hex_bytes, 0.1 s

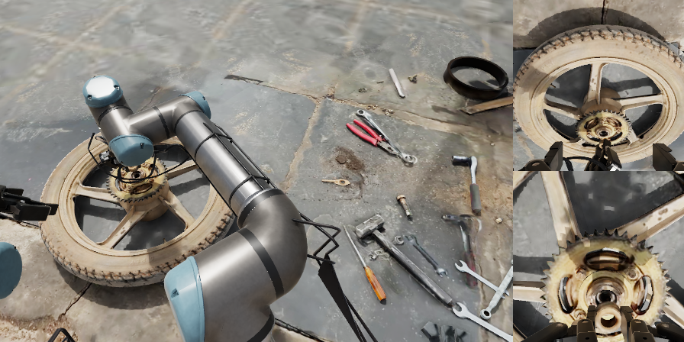R -346 779 652, -10 98 18, -87 0 -49, 28. L -443 614 416, 23 82 52, -92 0 40, 87. Camera 966, 0 78 63, 100 0 0

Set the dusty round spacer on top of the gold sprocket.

80D800834800800800FFF800800800800800800013
